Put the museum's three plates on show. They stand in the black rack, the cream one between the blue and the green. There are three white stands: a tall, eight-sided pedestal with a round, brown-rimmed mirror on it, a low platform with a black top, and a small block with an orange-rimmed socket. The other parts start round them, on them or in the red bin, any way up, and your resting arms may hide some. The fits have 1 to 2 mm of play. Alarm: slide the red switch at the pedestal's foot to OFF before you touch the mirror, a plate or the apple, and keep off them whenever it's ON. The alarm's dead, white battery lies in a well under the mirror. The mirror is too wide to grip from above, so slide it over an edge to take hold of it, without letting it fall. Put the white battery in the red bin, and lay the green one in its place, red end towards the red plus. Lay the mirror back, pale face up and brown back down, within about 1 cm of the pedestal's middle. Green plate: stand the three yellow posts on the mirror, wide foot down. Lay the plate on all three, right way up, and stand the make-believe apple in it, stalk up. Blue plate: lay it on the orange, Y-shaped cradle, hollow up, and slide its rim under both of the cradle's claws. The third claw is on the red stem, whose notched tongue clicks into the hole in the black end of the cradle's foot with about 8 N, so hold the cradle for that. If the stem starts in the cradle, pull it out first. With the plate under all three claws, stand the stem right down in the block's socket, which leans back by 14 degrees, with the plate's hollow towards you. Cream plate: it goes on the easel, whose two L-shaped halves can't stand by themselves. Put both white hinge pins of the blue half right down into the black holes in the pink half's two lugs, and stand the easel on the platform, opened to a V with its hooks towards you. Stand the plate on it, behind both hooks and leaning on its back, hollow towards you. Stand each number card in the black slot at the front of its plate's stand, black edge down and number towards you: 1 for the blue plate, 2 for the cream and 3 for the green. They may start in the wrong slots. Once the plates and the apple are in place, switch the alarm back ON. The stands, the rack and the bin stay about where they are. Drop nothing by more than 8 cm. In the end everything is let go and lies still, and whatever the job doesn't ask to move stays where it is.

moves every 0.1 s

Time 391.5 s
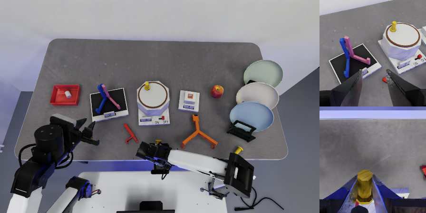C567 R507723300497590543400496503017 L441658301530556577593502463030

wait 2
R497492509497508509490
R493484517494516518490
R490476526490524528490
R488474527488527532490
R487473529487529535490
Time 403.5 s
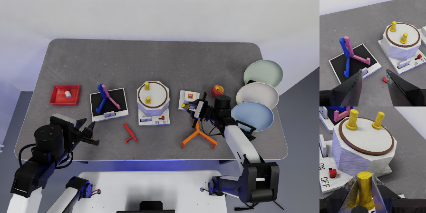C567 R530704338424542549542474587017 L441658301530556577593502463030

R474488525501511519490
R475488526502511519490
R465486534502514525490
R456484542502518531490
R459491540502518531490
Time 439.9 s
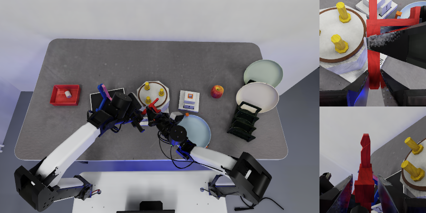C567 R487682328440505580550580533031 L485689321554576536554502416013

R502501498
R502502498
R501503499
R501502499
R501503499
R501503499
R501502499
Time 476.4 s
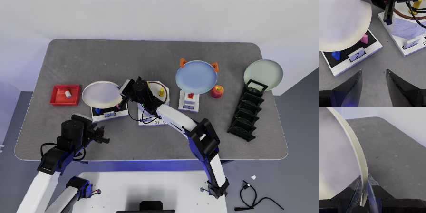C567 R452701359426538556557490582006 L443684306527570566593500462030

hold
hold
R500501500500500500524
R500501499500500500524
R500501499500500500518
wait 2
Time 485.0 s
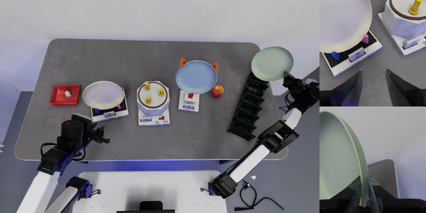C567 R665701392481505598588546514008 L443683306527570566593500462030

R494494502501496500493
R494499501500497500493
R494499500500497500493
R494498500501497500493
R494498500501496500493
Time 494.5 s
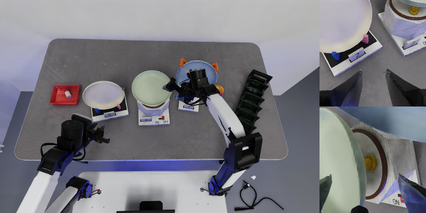C567 R510696352436571530569570481085 L443683306527570566593500462030

hold
hold
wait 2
R511490494
R522479489
R542487484509497493500
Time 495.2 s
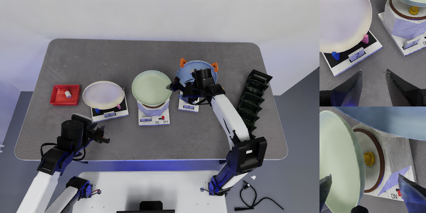C567 R516692350436570531569570482085 L443683306527570566593500462030

R554500481518493486500
R565517486522490481500
R568524495523488479500
R570526504519486480500
R569524509515485481500
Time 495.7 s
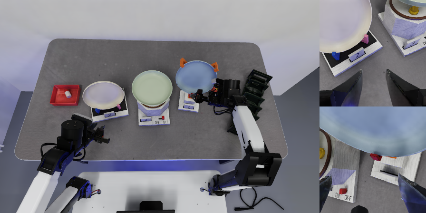C567 R549701347449574545585552511085 L443683306527570566593500462030

R567524511512484482500
R566523512512484482500
R563525518514483478500
R560528525515483474500
R547525527514486474500
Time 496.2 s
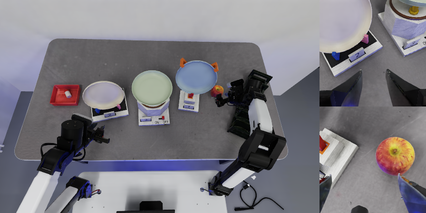C567 R580716356463578550591518538085 L443683306527570566593500462030

R536520526513489476500
R519509517508493486500
R508502508504496494500
R502499502
hold
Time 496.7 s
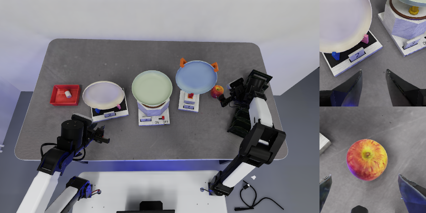C567 R588720362471578555588500547085 L443683306527570566593500462030

hold
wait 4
R496509508
R493518516
R491523519
R491522519
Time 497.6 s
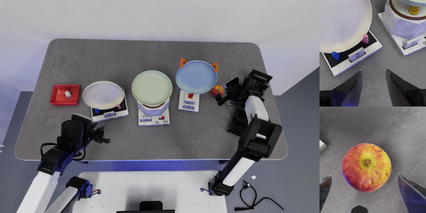C567 R585727367470578554588500548085 L443683306527570566593500462030

R494518518
R494517516
R497510509
R500504504
hold
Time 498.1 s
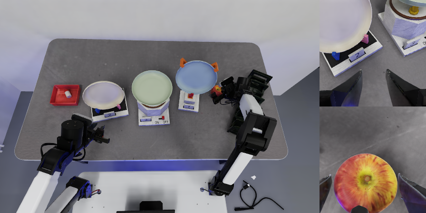C567 R583732371470578555588500548085 L443683306527570566593500462030

hold
hold
hold
hold
R500501500500501500460
R500501500501501500460
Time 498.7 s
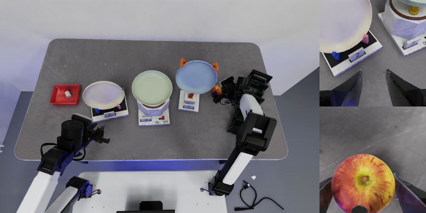C567 R583732372471578555588499547070 L443683306527570566593500462030

R500501500500500500460
R499501499500500500460
R499490498499500500460
R499480498499500500460
R500472499
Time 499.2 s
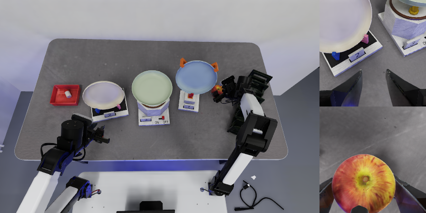C567 R583729371471579554589500546067 L443683306527570566593500462030

R500469501
R500481500
R499492499
R499497500
R500497501
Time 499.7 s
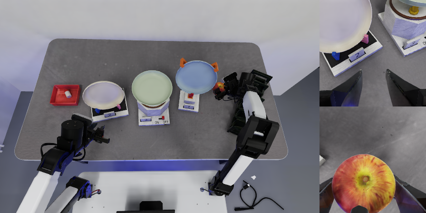C567 R583723371471579555589500546067 L443683306527570566593500462030

R500497501
R500497501
R500497501
R500497501
R500498501
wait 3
R498488489500501499490
R497476478500502498490
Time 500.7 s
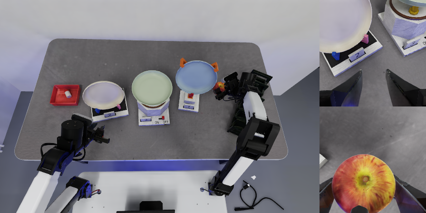C567 R583720369472578556589498546067 L443683306527570566593500462030

R495464464498503497490
R494460455496503497490
R484459454495502498490
R474460457495501499490
R458467468496498501490
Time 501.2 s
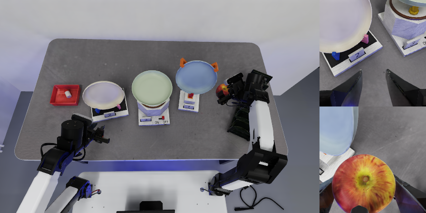C567 R576697352477580556589495545067 L443683306527570566593500462030

R448472477496495502490
R441476488497494503490
R440477494498494504490
R439478496498494504490
R439477496498494504490
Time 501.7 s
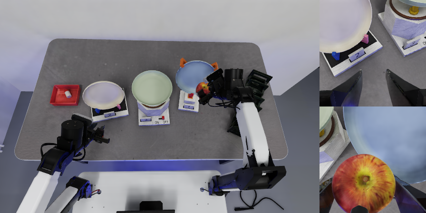C567 R547684346466579551583500556067 L443683306527570566593500462030

R439479498498493504490
R439481499498494503490
R438489505499495502490
R437495509499495501490
R439506517500496500490
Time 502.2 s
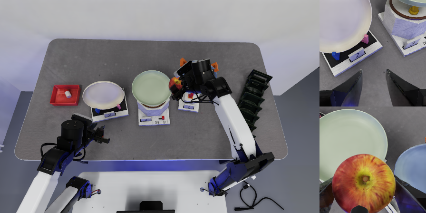C567 R516676347456577545575504566067 L443683306527570566593500462030

R441513521501498498490
R447520524502499497490
R452524524502499497490
R469528518
R484531512
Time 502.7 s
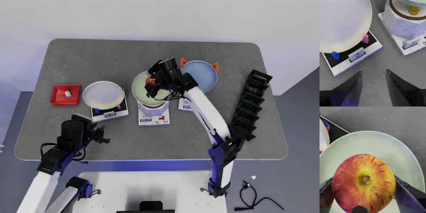C567 R494686354456578544572501570067 L443683306527570566593500462030

R494528507
R498527506
R500517504
R501508503
R501503503
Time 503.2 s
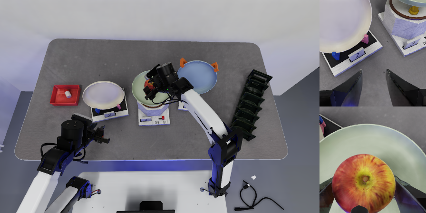C567 R493694355456578545572501569067 L443683306527570566593500462030

R502504502
R502503502
R502503502
R501503501
R501503501
R501502500
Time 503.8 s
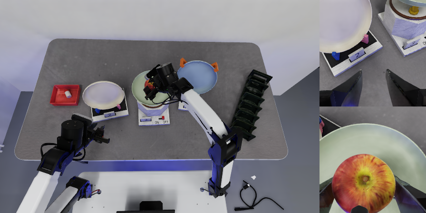C567 R493694355456578545573501569067 L443683306527570566593500462030

hold
hold
hold
R500501500500500500519
R500501500500500500519
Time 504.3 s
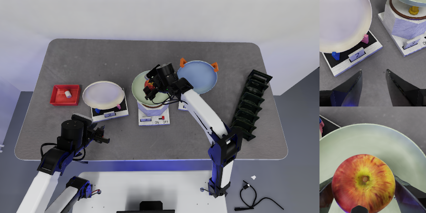C567 R493694355456578545573501569075 L443683306527570566593500462030

R500501500500500500516
hold
hold
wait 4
R507488492
R514477485
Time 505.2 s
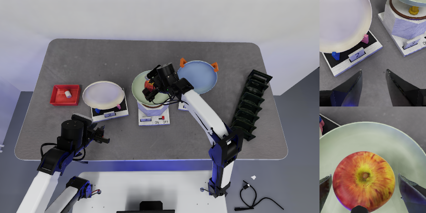C567 R494693354457578546573501568084 L443683306527570566593500462030

R529477472500502500500
R540485464499505501500
R546504456499508502500
R545516454500509504500
R529535458504509506500
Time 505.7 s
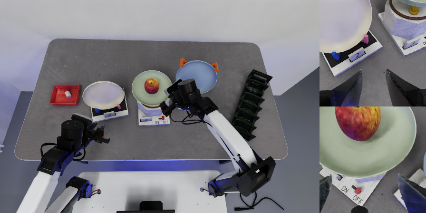C567 R514693335460577549579503561084 L443683306527570566593500462030

R513548464507508507500
R503558476507507504500
R501560486506507501500
R501549494505506500500
R500538496505505500500
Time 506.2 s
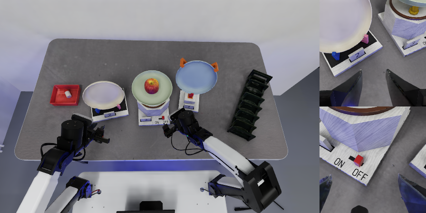C567 R517722324464574556585501553084 L443683306527570566593500462030

R499516501504503501500
R498502502503501501500
R498495503
R500497501
R500498501
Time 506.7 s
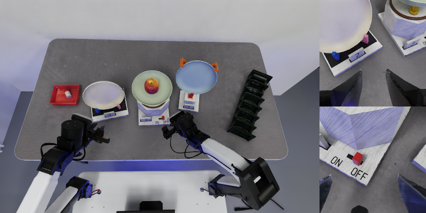C567 R517725324464572559586501551084 L443683306527570566593500462030

R500498501
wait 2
R500499500500500500460
R500499500500500500460
R500499500500500500460
R500500500500500500460
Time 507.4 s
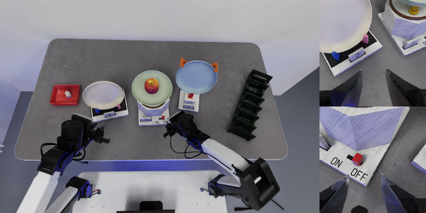C567 R517725324464572559586501551033 L443683306527570566593500462030

R500500500500500500460
R500500500500500500474
R495508507500500500493
R490517515
R487520520
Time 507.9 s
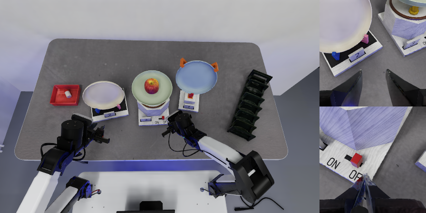C567 R515730327465573558586500551000 L443683306527570566593500462030

R485517522
R483509515
R483502507
R482498502
R480498501
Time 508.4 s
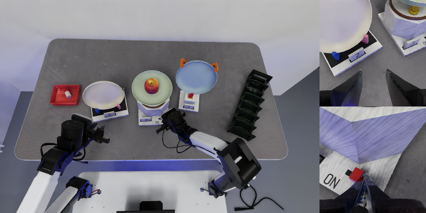C567 R509734331466573560586499550000 L443683306527570566593500462030

R485498500
R492498500
R495499500
R495499500
R495499500
R495499500
R495498499
R495498499
R495499499
R496499499
R501496497
R506494495
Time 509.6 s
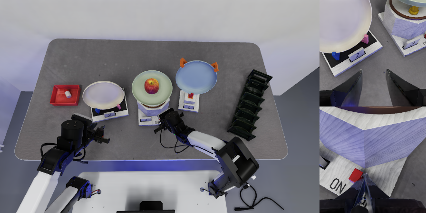C567 R507733331465572560586500550000 L443683306527570566593500462030

R514483485
R521476476
R540474476499507497500
R554477478497513495500
R564477482497518495500
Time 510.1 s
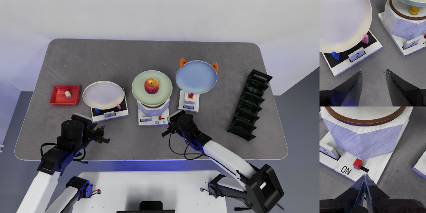C567 R516716323463569562588504548000 L443683306527570566593500462030

R567478483497520494500
R568479483496521494500
R569478483496521495500
R568475484497521495500
R566474483497521496500
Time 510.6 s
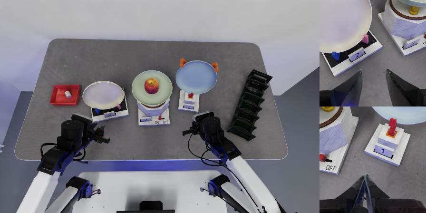C567 R543701318481569570597504522000 L443683306527570566593500462030

R565474482496520496500
R564474481496520496500
R552480483496516496500
R541486485496512496500
R524496489496507497500
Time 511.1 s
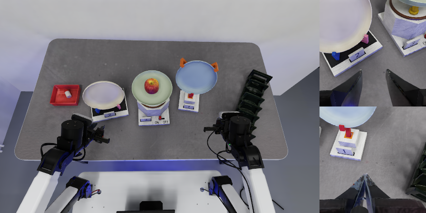C567 R564688315499570571600503499000 L443683306527570566593500462030

R513502493497504497500
R508505495498503497500
R508504495498503497500
R508504495498503497500
R508505496498503497500
